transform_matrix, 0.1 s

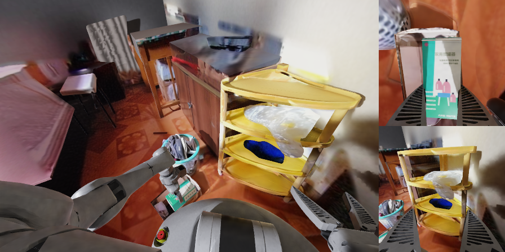R 292 -211 542, 93 10 -36, 7 -99 -9, 119. L 399 308 123, -1 -2 -100, -62 -78 2, 76. Base. Head 14 41. Camera 30 38 992, 73 25 -64, 22 -97 -12
right matrix: 0.366 0.070 0.928 0.292 -0.061 -0.993 0.099 -0.211 0.929 -0.093 -0.359 0.542; gripper: 0.119
left matrix: 0.785 -0.619 -0.008 0.399 -0.619 -0.785 -0.023 0.308 0.008 0.023 -1.000 0.123; gripper: 0.076
base: 0.000 0.000 0.000
head: 0.251 0.712

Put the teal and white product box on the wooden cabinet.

right matrix: 0.354 0.119 0.928 0.300 -0.092 -0.983 0.161 -0.184 0.931 -0.142 -0.337 0.545
left matrix: 0.807 -0.588 -0.047 0.402 -0.590 -0.803 -0.090 0.311 0.016 0.100 -0.995 0.171; gripper: 0.050
